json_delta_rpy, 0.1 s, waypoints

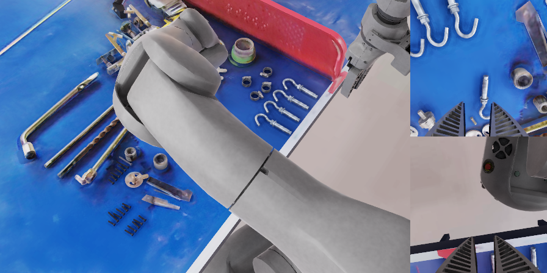R 448 -257 78, 12 4 -99, -21 98 1, 27. L 596 110 55, 27 -1 -96, 4 100 0, 38. Camera -38 482 1055, 47 -33 -82, -57 -82 0

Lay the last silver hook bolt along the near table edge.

{"right": {"position": {"x": 0.0, "y": 0.1, "z": 0.0}, "rotation": {"roll": 0.3, "pitch": 0.0, "yaw": 0.3}}, "left": {"position": {"x": -2.8, "y": 6.2, "z": -2.1}, "rotation": {"roll": -0.2, "pitch": -0.1, "yaw": -0.7}, "grip": 0.32}}
